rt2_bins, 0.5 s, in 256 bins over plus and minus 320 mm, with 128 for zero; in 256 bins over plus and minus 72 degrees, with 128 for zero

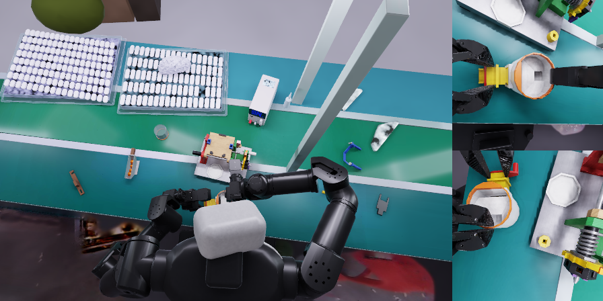R 282 -30 79, 1 0 -100, 10 -100 0, 3. L 268 94 41, 7 -49 -87, -99 -12 -2, 36. Camera 49 -5 1389, 34 2 -94, 5 -100 0

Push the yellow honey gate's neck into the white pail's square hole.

0 128 128 128 128 128 128 255 128 126 128 128 128 128 255
